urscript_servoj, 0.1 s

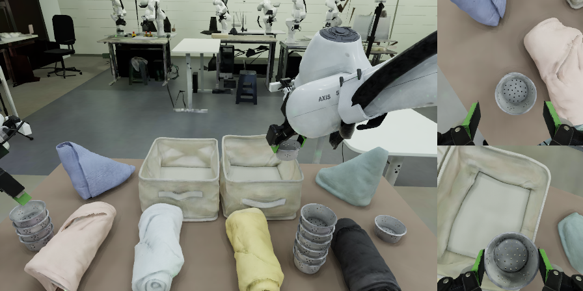R joints 6 -8 15 -129 -8 147 8, 568 -198 201, 46 7 -88, 33 -94 9, 74. L joints -8 -44 21 -161 3 133 38, 378 450 156, 30 -17 -94, -51 -86 0, 87. Camera -103 -22 562, 88 2 -48, 3 -100 2
servoj([0.1116, -0.1395, 0.2574, -2.2527, -0.1349, 2.5620, 0.1418]) # right
rq_move(37) # right
servoj([-0.1361, -0.7754, 0.3698, -2.8033, 0.0595, 2.3291, 0.6590]) # left
rq_move(1) # left

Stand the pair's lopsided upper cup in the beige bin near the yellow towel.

servoj([0.1111, -0.1175, 0.2635, -2.2426, -0.1414, 2.5747, 0.1555]) # right
rq_move(156) # right
